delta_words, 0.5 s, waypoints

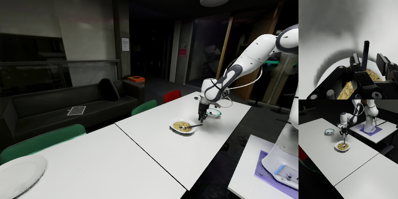R 437 510 837, -1 100 0, -5 0 -100, 36. Camera 609, 1 38 93, 100 -3 0

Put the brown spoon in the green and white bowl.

R left 3 down 51 near 1 ccw 1 open 1
